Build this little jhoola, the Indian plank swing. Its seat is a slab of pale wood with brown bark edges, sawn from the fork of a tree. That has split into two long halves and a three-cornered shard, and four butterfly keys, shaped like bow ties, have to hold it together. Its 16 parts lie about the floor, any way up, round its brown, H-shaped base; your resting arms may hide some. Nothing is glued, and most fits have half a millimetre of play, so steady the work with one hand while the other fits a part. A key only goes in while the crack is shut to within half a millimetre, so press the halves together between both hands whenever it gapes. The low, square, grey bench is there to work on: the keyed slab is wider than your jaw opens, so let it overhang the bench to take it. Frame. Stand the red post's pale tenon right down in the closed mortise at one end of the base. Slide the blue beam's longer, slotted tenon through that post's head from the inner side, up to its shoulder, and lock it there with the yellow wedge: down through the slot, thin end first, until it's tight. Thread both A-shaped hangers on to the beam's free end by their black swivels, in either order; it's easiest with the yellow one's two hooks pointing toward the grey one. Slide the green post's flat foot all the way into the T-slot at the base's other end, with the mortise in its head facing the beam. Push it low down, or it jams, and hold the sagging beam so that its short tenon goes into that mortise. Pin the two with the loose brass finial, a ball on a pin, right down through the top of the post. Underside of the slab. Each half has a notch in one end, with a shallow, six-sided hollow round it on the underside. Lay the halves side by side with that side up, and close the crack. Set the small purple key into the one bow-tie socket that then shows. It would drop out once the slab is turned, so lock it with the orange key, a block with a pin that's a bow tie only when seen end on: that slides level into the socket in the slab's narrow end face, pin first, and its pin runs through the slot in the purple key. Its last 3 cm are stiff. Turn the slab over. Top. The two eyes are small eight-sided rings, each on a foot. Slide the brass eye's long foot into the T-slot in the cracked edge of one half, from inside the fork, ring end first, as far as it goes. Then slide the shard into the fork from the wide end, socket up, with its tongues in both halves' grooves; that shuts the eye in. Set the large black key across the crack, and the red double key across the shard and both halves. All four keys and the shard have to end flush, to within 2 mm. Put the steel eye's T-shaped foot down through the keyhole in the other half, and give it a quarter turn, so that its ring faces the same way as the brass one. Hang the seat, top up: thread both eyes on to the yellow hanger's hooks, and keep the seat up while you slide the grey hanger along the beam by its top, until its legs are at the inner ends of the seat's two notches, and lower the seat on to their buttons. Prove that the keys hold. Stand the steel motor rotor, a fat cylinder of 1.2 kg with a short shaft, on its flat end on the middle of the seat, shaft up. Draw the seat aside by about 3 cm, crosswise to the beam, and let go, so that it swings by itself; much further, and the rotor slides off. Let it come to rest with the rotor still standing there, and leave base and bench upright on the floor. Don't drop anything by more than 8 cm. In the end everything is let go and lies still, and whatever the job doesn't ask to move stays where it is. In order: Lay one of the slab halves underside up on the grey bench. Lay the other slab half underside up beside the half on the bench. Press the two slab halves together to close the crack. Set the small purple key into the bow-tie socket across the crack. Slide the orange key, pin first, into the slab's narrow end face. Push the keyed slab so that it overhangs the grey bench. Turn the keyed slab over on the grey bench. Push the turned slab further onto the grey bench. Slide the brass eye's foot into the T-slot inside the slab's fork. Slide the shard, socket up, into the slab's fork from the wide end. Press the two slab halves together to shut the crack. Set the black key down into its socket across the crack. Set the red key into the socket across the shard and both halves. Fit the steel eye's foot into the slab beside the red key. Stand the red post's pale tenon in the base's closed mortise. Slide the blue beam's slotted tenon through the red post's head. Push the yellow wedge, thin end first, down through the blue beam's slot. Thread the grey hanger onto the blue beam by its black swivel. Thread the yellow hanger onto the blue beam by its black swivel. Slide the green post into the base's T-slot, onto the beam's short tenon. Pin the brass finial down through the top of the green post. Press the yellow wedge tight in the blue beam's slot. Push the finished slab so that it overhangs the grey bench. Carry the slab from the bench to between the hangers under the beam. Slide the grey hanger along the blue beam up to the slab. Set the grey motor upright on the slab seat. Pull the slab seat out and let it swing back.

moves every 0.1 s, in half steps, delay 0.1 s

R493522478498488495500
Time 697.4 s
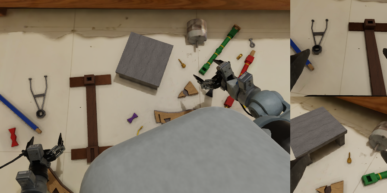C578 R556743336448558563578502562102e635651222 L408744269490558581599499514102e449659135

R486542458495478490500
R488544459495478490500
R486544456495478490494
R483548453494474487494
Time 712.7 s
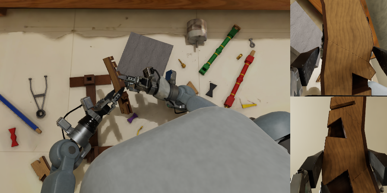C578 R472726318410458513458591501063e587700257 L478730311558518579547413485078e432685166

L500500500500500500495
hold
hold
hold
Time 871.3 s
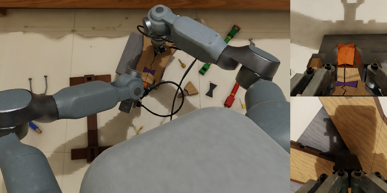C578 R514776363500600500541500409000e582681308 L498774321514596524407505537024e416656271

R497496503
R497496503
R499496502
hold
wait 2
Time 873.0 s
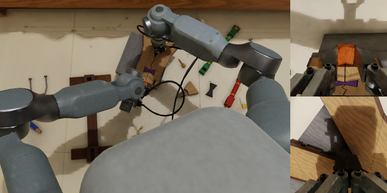C578 R513775363500600500541500409000e583679310 L498775321514596524407505537024e416657271

R498500495 L500498504
R500502496 L500498504
R500502496
hold
hold
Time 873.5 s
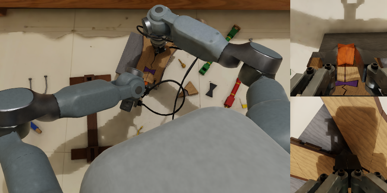C578 R513775363500600500541500409000e583679310 L498774322514596524407505537024e417657271

hold
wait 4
R499500497 L500502500
R498500495
R498500495
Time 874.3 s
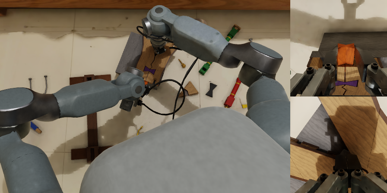C578 R513775363500600500541500409000e584679310 L498774322514596524407505536024e417656271

R498502493 L501500498
R499502491 L502500501
R497502490e502494507
R497502490e502492507 L500498504
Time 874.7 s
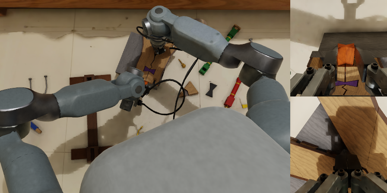C578 R513775362500600501540501409000e584678310 L498774322514596524407505536024e417656272

R499502491 L500498504
R498502493 L500498504
R496502492 L500498504
R496502492 L500498504
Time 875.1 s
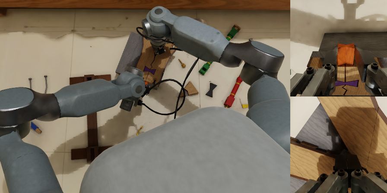C578 R513775362500600501541501409000e584677311 L499774322514596523407505537024e417656272

R498502493
R498502493
R498502493
R498502493
R498502493
R498502493
R502500505 L499500502
R506498517 L498500499
R506470517 L497500497
R507440515 L496500492
R498426506499490504522 L495502492
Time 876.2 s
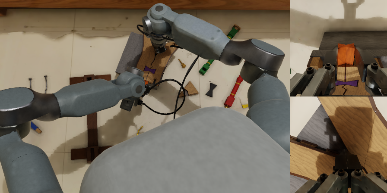C578 R514772362500600498541499409000e585676312 L499774322514596524407505536024e417656272

R491428497495480509522 L496502492
R488444485491474514540 L498502493
R488456481490472515528 L498504493
R488468470488470515534 L498504493
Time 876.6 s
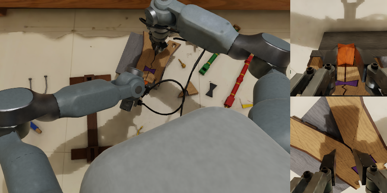C578 R512761358494599491555496416033e589672314 L498774322514596524407505536024e417656271

R484476462488468515522 L498502493
R481486454488468515523 L498502495
R479492447486470514514 L499502497
R482506446486470514508
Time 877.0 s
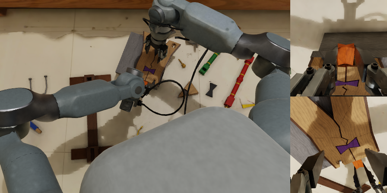C578 R507756348487597478573495432065e591671314 L498774322514596524407505536024e417656271

R480516450486470514500
R486530458487472512500
R492534471488476510500
R494532481490482509500e476522489
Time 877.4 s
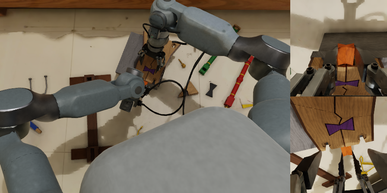C578 R503760337483592464587496450070e589674313 L498774322514596524407505536024e416656271

R500518494497492503500e486518491
R499516497497494503500
R498516499496492505500
R497518497496492505500
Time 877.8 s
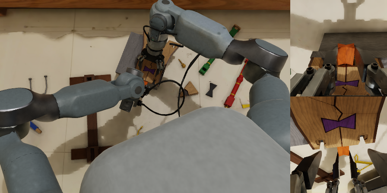C578 R503764334483589458591498458070e586676311 L498774322514596524407505536024e416656271

R499514497499492504500
R498512499499494504500
R496512499499494504500
R496514499497494503500
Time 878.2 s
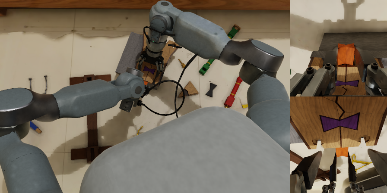C578 R502767332483588455593499464070e583677311 L498774322514596524407505536024e416656271

R496510500
R500506506
R501500509
R499500508
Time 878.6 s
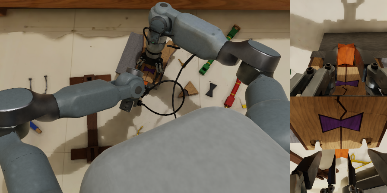C578 R502768331483587453594499466070e582678311 L498774322514596524407505536024e416656271

R499500508
R499500508
R500500506
R500500504
hold
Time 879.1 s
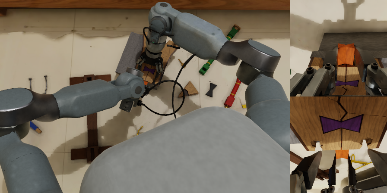C578 R502768331483587453594500466070e582678311 L498774322514596524407505536024e416656271

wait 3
R497506501507500498500
R496512500512502496500
R495512492510502497500
R500514489505500498500
R502516494503500497500
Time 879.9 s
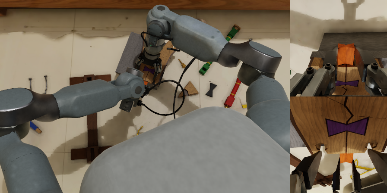C578 R500770332484590460594501465070e583678310 L498774322514596524407505536024e416656271

R502516494
R500514494
R500510494
R502506494
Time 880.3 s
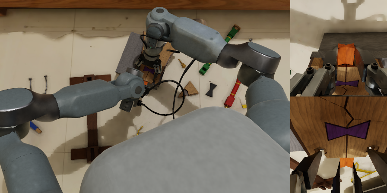C578 R500772332485591461593501464071e582679310 L498774322514596524407505536024e416656271

R502506494
R502506494
R502506494
R502506494501500498480
R502506494501500498480
R500506496500500500484
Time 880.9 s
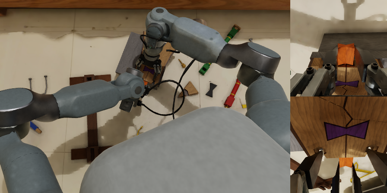C578 R501772333485591461594500465063e582679310 L498774322514596524407505536024e416656271

R501508492498500499493
R501506492498500499493
R501506492498500499493
R501506492
R501506492
R501506492
R501506492
R501506492
R501506492
R501506492
R501506492
R501506492 L498500499
R501506492 L496502499497502501490
R501506492 L496502499
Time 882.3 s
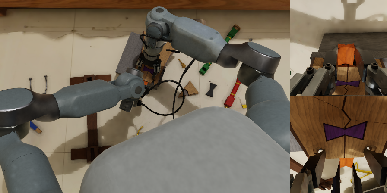C578 R501771333485591462594500465058e582679310 L498774321514596523407505537024e416656271

R501506492 L495500502
R501506492 L496500500
R501506492 L496502500
R501506492 L496502500
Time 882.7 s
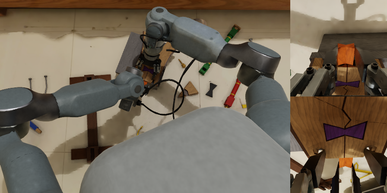C578 R501771333485591462594500465058e582679310 L498774322514596523407505537024e417656271

R501506492 L496502500
R501506492 L496502500
R501506492 L496502500
R501506492
R501506492
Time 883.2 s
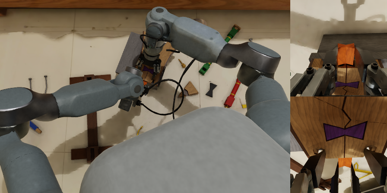C578 R501771333485591462594500465058e582679310 L497775322514596522407505537024e416656271

R501506492
R501506492
R501506492 L499498502
R501506492 L500498504
R501506492 L502498505
R501506492 L504500506
R501506492 L504498506
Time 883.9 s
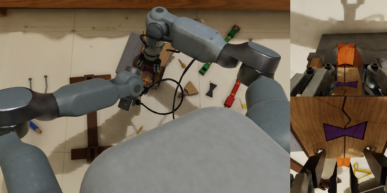C578 R501771333485591462594500465058e582679310 L497775322514596522407505537024e416656272

R501506492 L506498507
R501506492 L507498509
R501506492 L507498511
R501506492 L507496509
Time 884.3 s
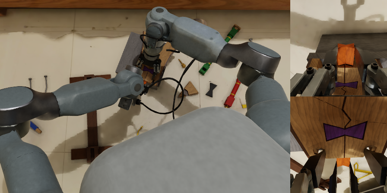C578 R501771333485591462594500465058e582679310 L497775322514597522407505537024e417656272

R501506492 L507496509
R501506492 L507496509
R501506492 L507496509
R501506492 L507496509
R501506492 L507496509
R501506492 L507496509
R501506492 L507496509
R501506492 L507496509
R501506492 L507494509
R501506492 L507494509
R501506492 L509494510
R501506492 L509492510
R501506492 L509492510
R501506492 L509492510
R501506492 L509492510
R501506492 L509492510
R501506492 L509492510
R501506492 L509492510
R501506492 L509492510
R501506492 L509492510
R501506492 L509492510
R501506492 L509492510
R501506492 L509492510
R501506492 L510492508
R501506492 L512492509
R501506492 L512492509
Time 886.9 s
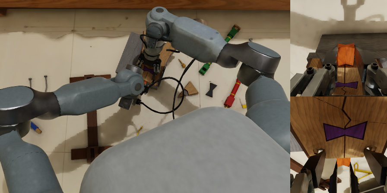C578 R501771333485591462594500465058e582679310 L497775322513597521407504537023e417656272

R501506492 L512492507
R501506492 L514492509
R501506492 L514492509
R501506492 L514492509
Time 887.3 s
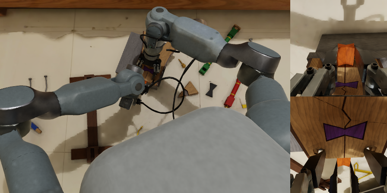C578 R501771333485591462593500464058e582679310 L497775323513597521407504537023e418656273

R502506490 L514492509
R502506490 L512492509
R502506490 L512492507
R502506490 L514492507
R502506490 L512492509
R502506490 L512492509
R502506490 L512492509
R502506490 L514492509
R502506490 L515490510
R502506490 L515490510
R502506490 L515490510
R500506489 L515488512
R500506489 L515488512
R502506490 L515488512
R502506490 L517488513
R500506489 L516488514
R500506489 L516488514
R500506489 L516488514
R500506489 L517486517e507490511
R500506489 L515486516e507490511
R500506489 L515488516
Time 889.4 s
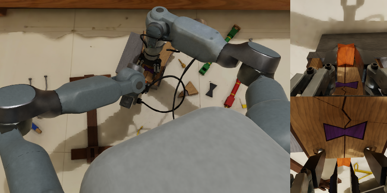C578 R501771333485591462593500464058e582678310 L497775323512597521407504537023e418655273

R500506489 L516488514
R500506489 L516488514
R500506487 L514488514
R499506487 L514488514
R499506487 L514488514
R499506487 L514488514
R500506487 L517488513
R499506487 L517488513
R499506487 L517488511
R499506487 L517490511
R499506487 L520490510
R499506487 L520490510
R499506487 L520490510
R499506487 L520490510
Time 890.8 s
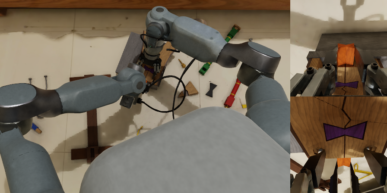C578 R501771334485591462593500465058e582678310 L497775323512597521407504537023e419655274

R499506487 L520490510
R499506487 L520490510
R499506487 L520490510
R499506487 L520490510
R499506487 L520490510
R499506487 L520490510
R499506487 L520490510504500500490
R499506487 L518490509
R499506487 L519490507504500500490
R499506487 L517490506504502501490
R499506487 L518490504
